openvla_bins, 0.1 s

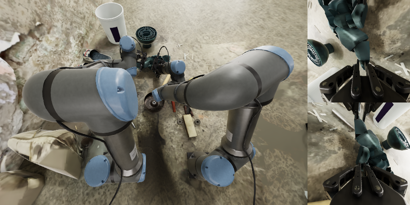R 13 -258 882, -41 -21 89, 31 -95 -9, 9. L -145 -307 859, -4 -5 100, -30 95 4, 18. Camera 769, 0 -40 -92

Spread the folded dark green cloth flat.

128 128 128 128 128 128 1 128 128 128 128 128 128 0
